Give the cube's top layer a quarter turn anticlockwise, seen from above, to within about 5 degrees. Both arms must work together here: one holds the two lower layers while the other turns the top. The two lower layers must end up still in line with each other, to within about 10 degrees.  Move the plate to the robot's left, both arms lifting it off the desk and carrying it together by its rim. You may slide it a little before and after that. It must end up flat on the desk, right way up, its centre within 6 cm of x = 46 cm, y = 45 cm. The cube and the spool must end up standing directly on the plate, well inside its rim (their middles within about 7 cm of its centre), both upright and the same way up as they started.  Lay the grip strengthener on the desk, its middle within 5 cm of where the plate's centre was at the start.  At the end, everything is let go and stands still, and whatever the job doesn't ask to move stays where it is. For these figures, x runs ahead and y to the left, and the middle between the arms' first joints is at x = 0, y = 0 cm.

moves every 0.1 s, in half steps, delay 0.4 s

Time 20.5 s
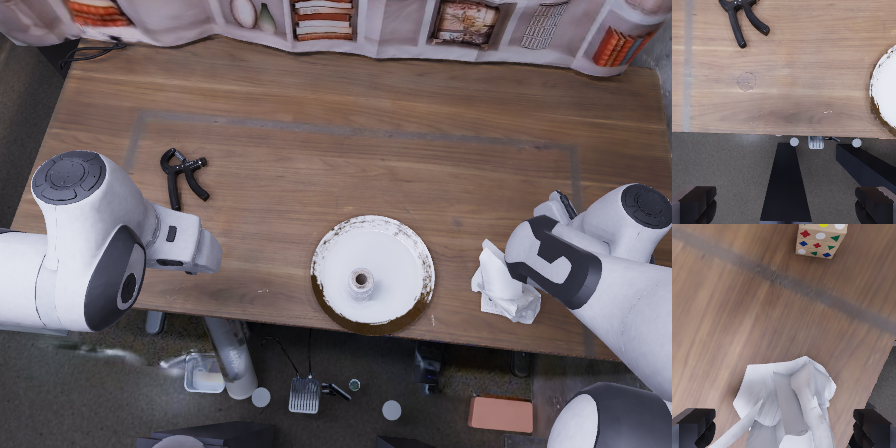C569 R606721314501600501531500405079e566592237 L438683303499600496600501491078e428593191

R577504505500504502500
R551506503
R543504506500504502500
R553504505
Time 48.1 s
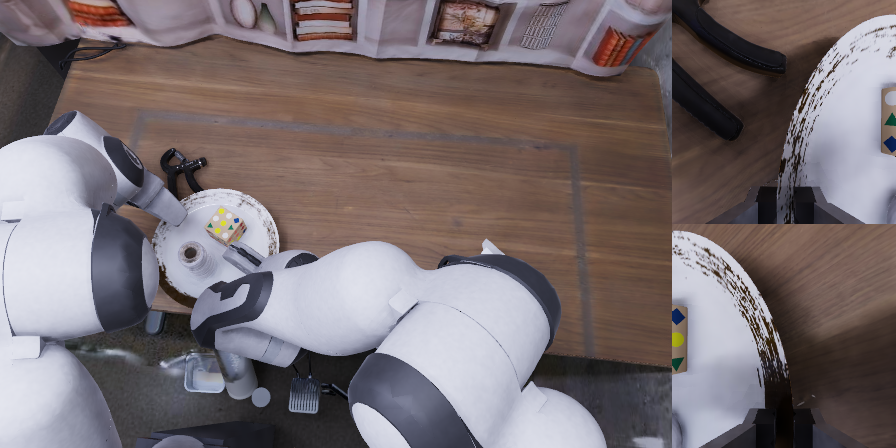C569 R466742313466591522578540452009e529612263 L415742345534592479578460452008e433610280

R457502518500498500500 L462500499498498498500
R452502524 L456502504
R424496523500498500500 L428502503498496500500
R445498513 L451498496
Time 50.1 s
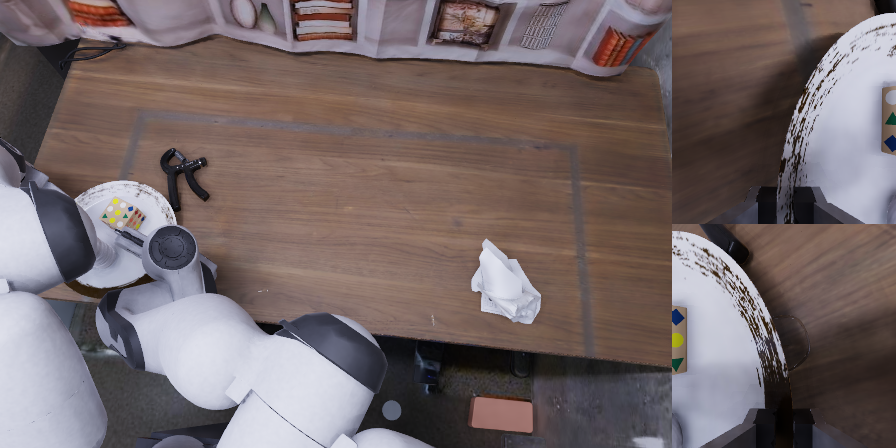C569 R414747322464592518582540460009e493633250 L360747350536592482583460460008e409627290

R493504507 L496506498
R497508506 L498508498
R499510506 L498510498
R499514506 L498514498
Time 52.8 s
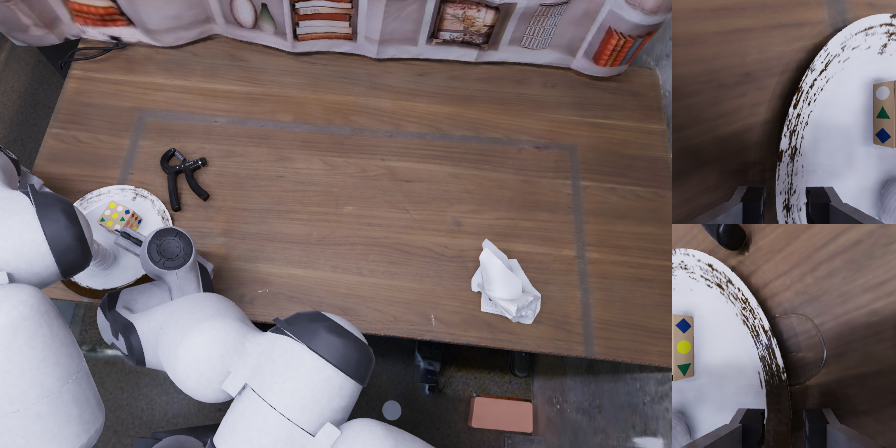C569 R411753324464591519582541460019e491638252 L355752350536591481582460460017e405633292

R542458480498496496540 L536464517501486508540
R556472479497494494530 L564484518501482510528
R564484478497494492519 L582502521501480514515
R537486485499494494507 L553500513501486508505
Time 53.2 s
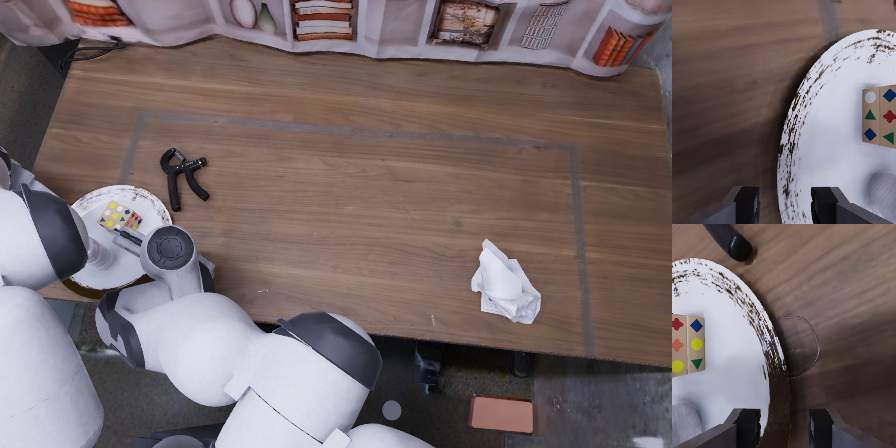C569 R413749323464591519582541460027e492635251 L353748351536592482583460461028e405632291

R535482483500494496500 L545494510501486508500
R546484480497494494500 L552496515503482508500
R566480478497494492500 L578498521503482512500
R543482484497494494500 L560502517501488508500
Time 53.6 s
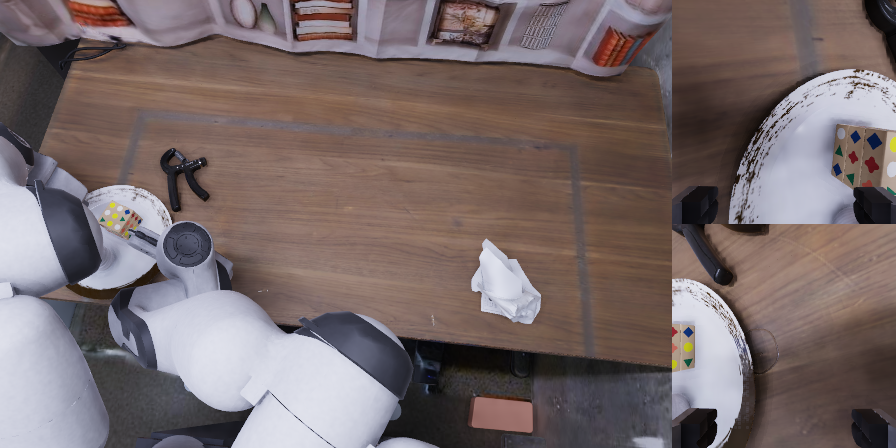C569 R425741320467593516585537462077e499623249 L364743355530594486590467471076e414624289

R537484485497494494500 L547500512501486508500
R547486482497494494500 L551496513503482508500
R564478480497494492500 L578496519503480512500
R543480482498494496500 L560500515501486508500
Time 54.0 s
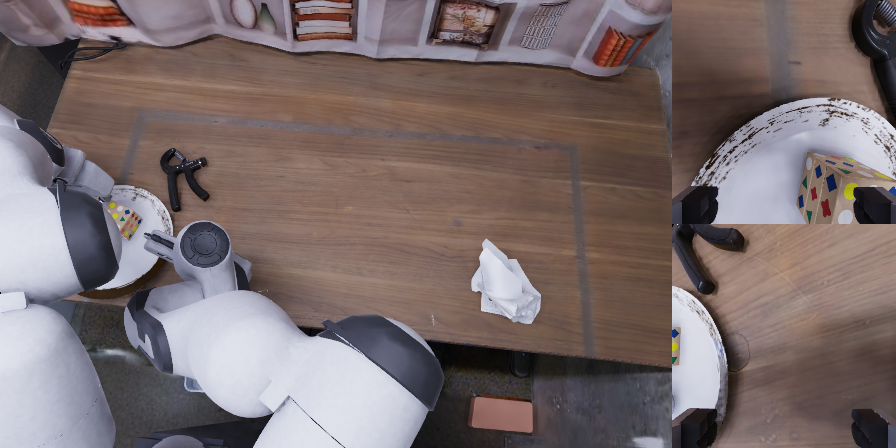C569 R435738318470594515588533465077e504616247 L376742358525596490594474480076e421619287

R539484484497494494500 L547502512501486508500
R547486484497494494500 L550496516503482508500
R564478480497494492500 L578496521503482512500
R541480484498494496500 L559500513501488508500
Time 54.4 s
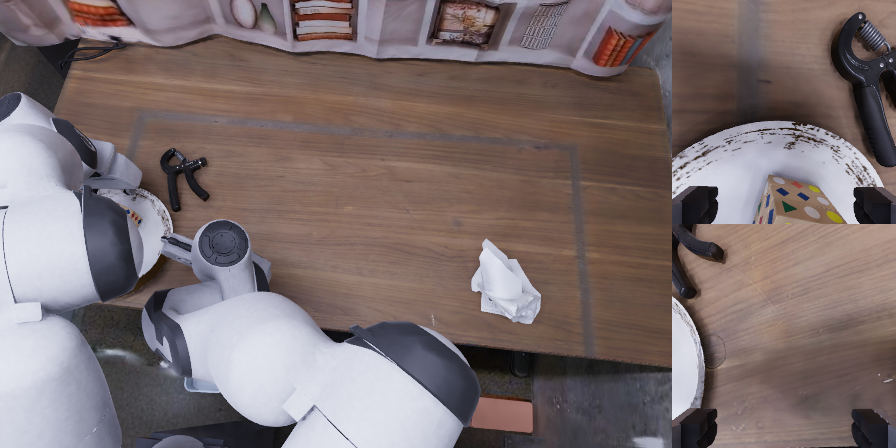C569 R445734315474596512590529468077e510610245 L387741361519598493598480490076e428616286

R539484482497494494500 L545500510501486508500
R547486484497494494500 L547496514501482508500
R564478480497494492500 L578496521501482512500
R541480484498496496500 L559500513501486510500
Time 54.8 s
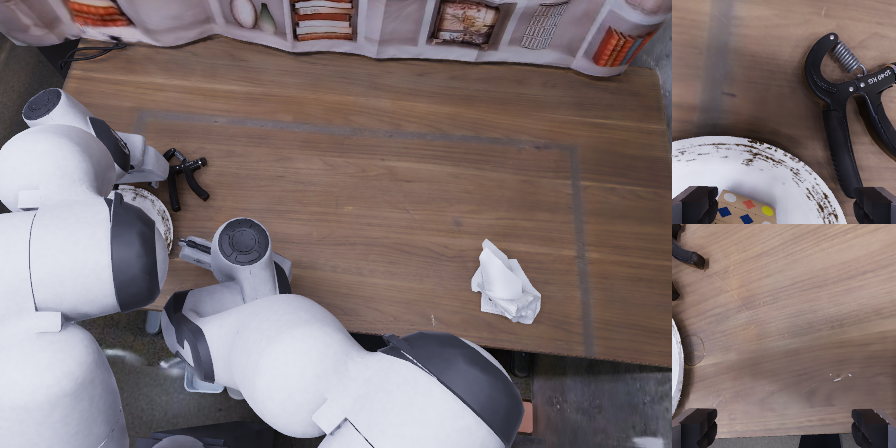C569 R456731313477597510592525471077e516604242 L399740364513599496599487500076e435615284

R541484484497494494500 L535508509501486508500
R551484481497494492500 L529516509501482508500
R568476478497494490500 L552520515501482512500
R566470478497492492500 L541514510501490508500
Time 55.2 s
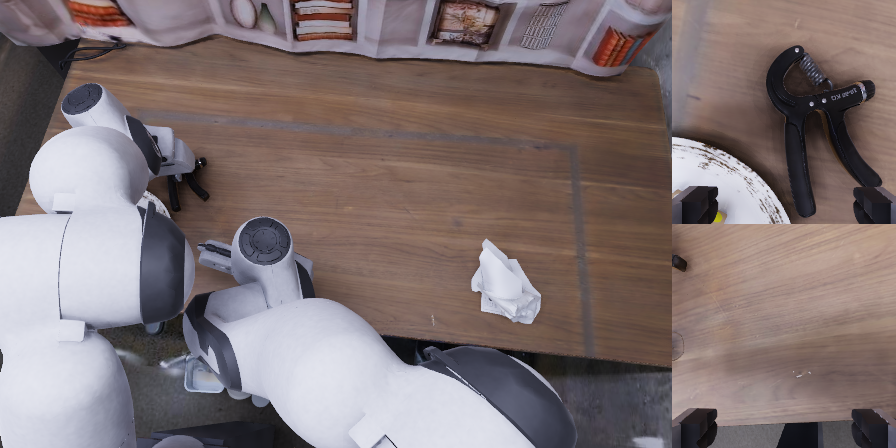C569 R466727310480598508594521473077e522599239 L410740367507600498599494510076e442615283

R560476478497492492500 L511504505
R562480480497494492500 L490496503
R564478480497494492500
R566476480497494492500 L512504501
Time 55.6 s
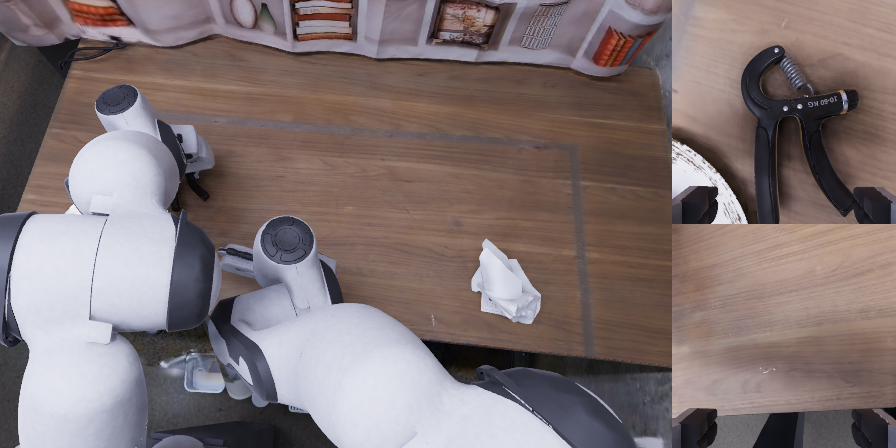C569 R476724308485599507596516476077e528595235 L417742368501600499598499520076e447616283

R564474480497494492500 L508504501
R564476480497492492500
R560478480497494492500
R553482483497494494500
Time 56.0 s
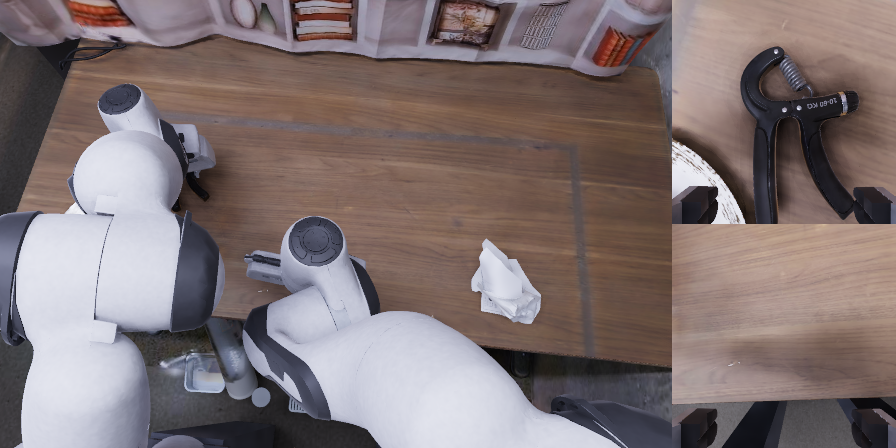C569 R491719304490599504598510482077e540591230 L418742368500600499598500521076e448617283

R537484487498496496500
R529488489498496496500
R525490492
R523492492500496496500
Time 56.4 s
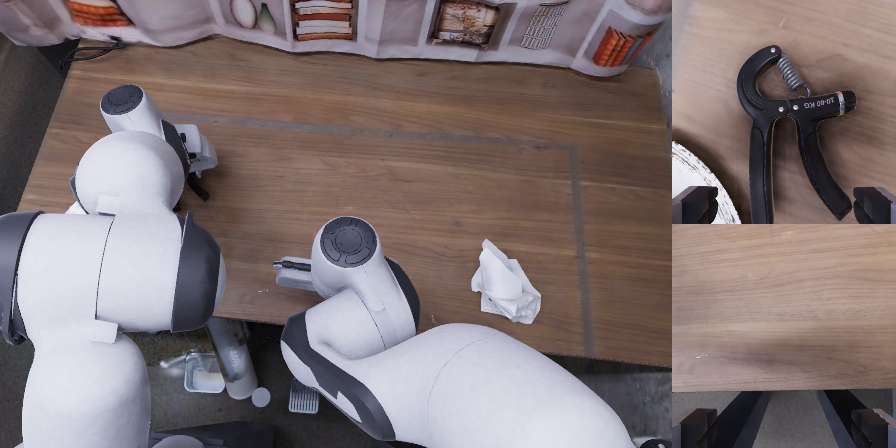C569 R504714301495600502599505486077e551588224 L418742368500600499598500522076e448617284

R519492492
R515494493
R511494493
R511496493498498498500
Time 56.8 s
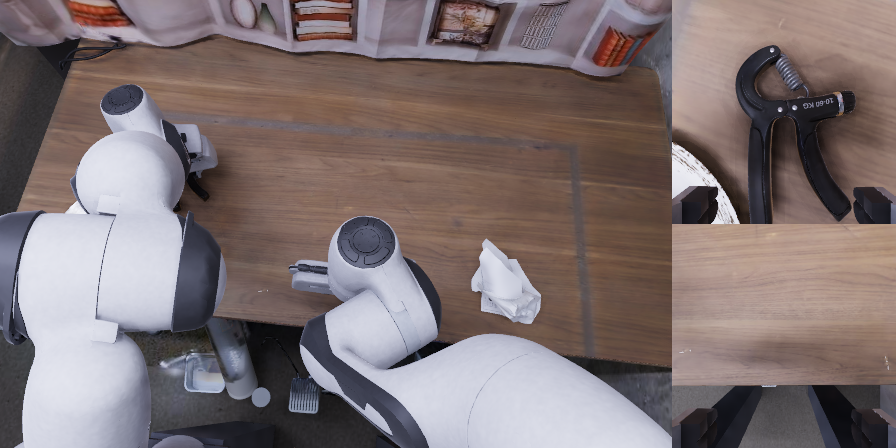C569 R511712299498600501599502488077e556587220 L418742369500600499598500522076e449617284

R514496495
R512494495500498498500
R506496495
R502498496
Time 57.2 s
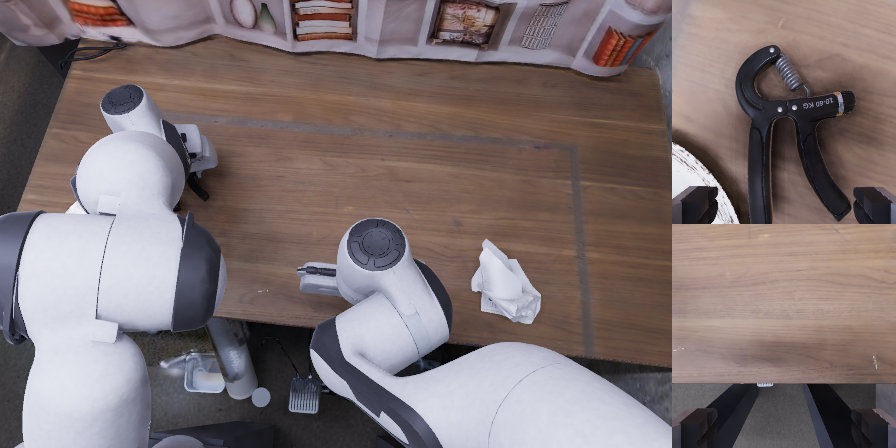C569 R514711298499600501599501489077e559587217 L418742369500600499598500522076e449617284

R498500498
hold
hold
L495512514
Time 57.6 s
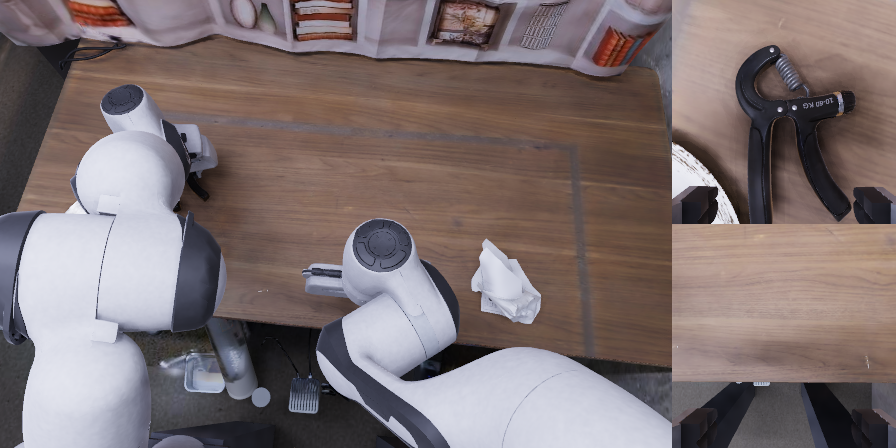C569 R516710298500600501599501489077e560587216 L418742369500600499598500522076e448617284

L491522531
L491536533
L494540523
L499540508
L498540504
L500528502
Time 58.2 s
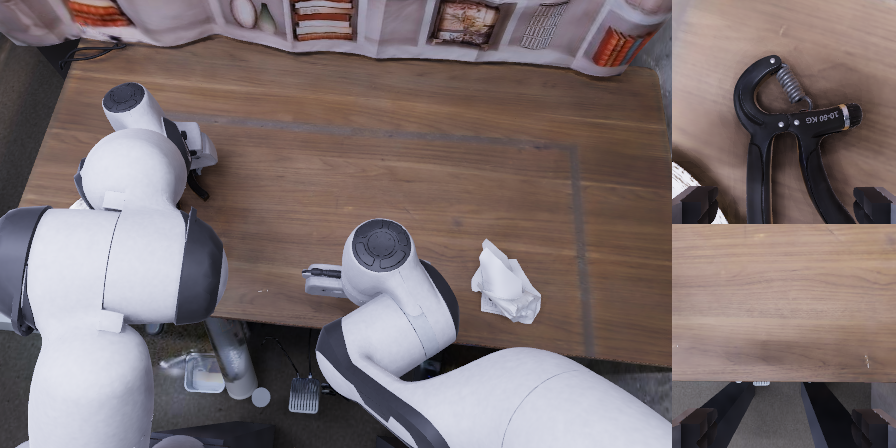C569 R516710297500600501599500490077e560587216 L417744371500600499598500522076e448620286

L500516502
L500502502500502500495
L498500500500502500495
L498500500500500500494
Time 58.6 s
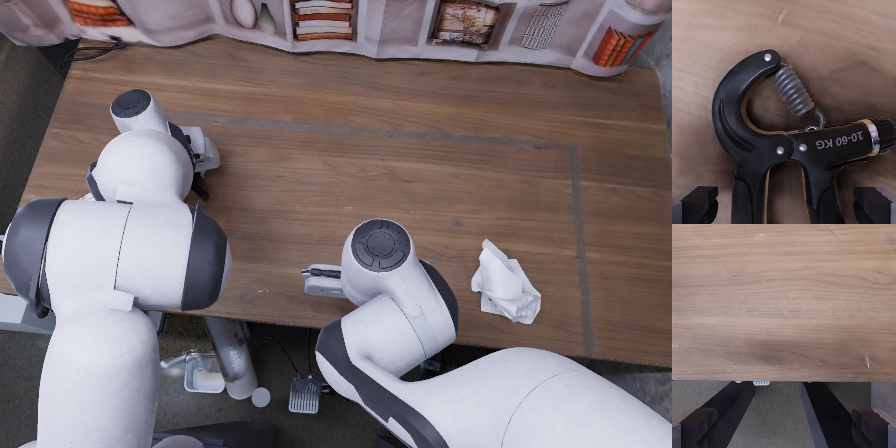C569 R516710297500600501599500490077e560587216 L417754374500600498598500522076e447627291

L500500500500500500494
L500500500500500500494
L500500500500500500494
L498500500500500500495
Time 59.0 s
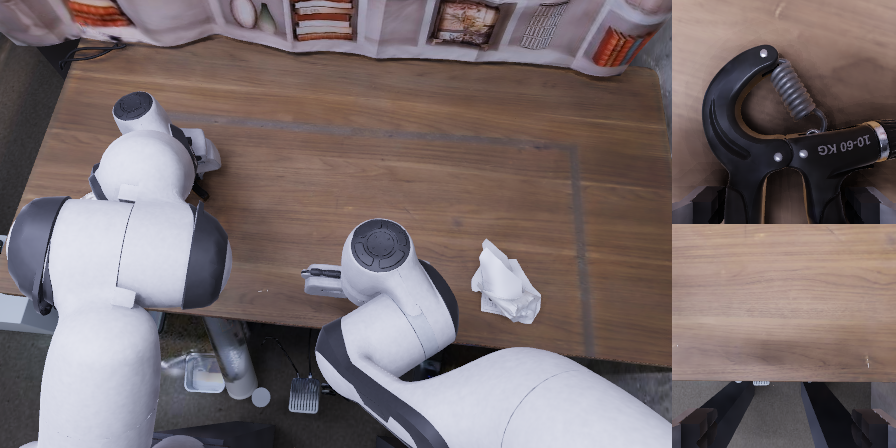C569 R516710297500600501599500490077e560587216 L417755374500600499598500521067e447628292

L500500500500500500494
L500500500500500500494
L500500500500500500495
L500500500500500500494
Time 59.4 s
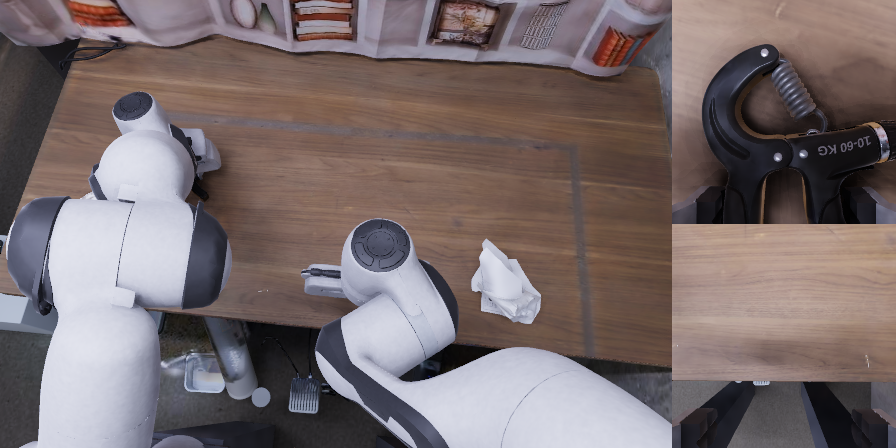C569 R516710297500600501599500490077e560587216 L417755374500600499598500521062e447628292

L500500500500500500495
L500500500500500500495
R524496498 L502476500500500500494
R546490498 L504452498500500500495
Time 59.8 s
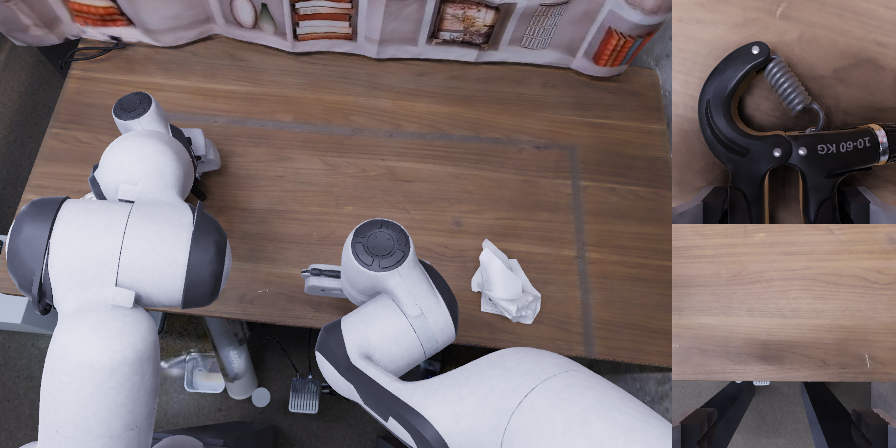C569 R516710297500600501599500490077e560587216 L417755374500600499598500521058e447628292

R570484496 L529452483500500500495
R574482493 L549474469500500500507
R568486494 L559496464
R564486496 L557498469
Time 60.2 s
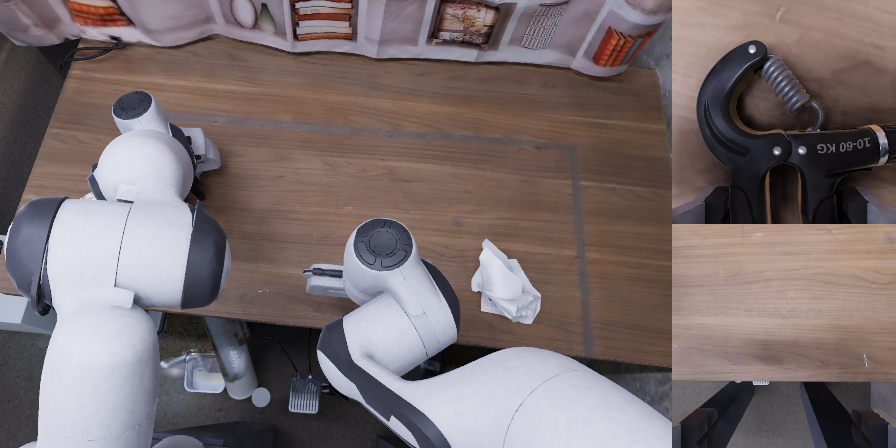C569 R518710298500600501599500489077e561587215 L417753375500600499598500521055e448627291

R564486496 L555492469
R568484496 L561496464
R544490496 L540500476
R542490494 L538498476
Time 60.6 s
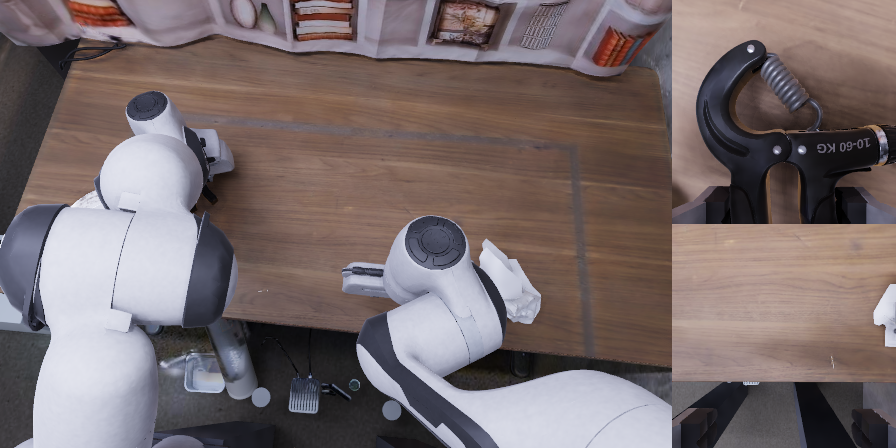C569 R532707297500600501599501489077e568588207 L427749369500600499598500521055e451620286

R552490495 L544496474
R574484495 L565496464
R548488494 L546498476
R540492494e518508478 L536498479
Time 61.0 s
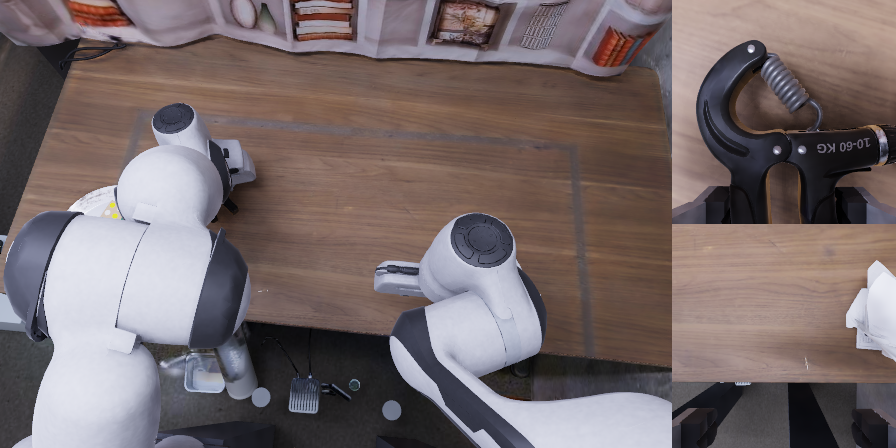C569 R544704297499600501599501489077e572589201 L437749364500600499598500521055e455617281

R550492495e518508480 L542496474
R572484495 L565496464
R544486496 L544498474
R540490496 L534498479
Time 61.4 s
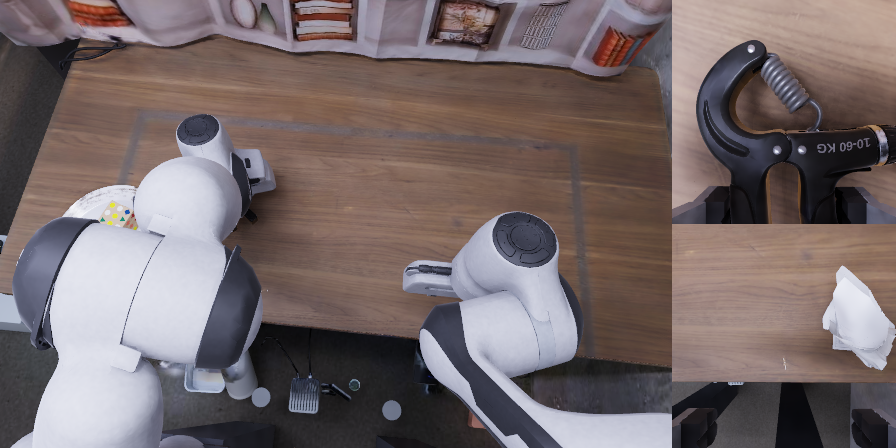C569 R554702296499600501599501489077e574590195 L448749359500600499598500521055e459615278

R550490497 L542496476
R574484497 L567496464
R546488496 L546498474
R538490497 L534498479
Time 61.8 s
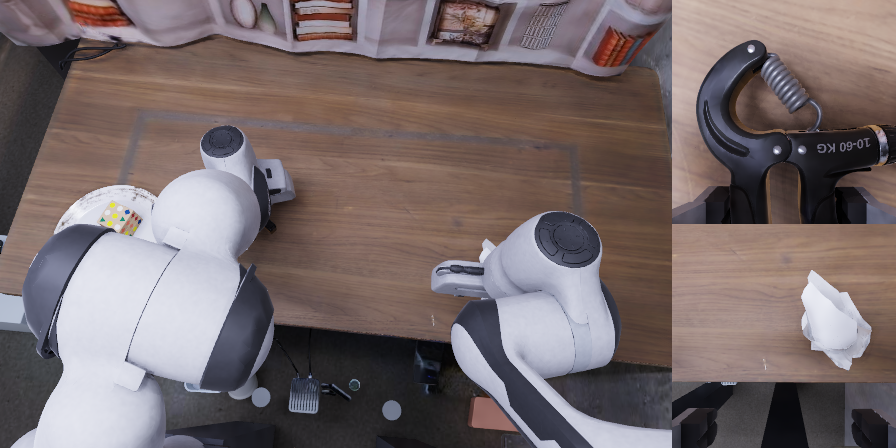C569 R565700296499600501599501489077e576592191 L458749353500600499598500521055e463613274

R550490497 L540496476
R574484497 L565496464
R548490496 L544498474
R532492497 L534498479
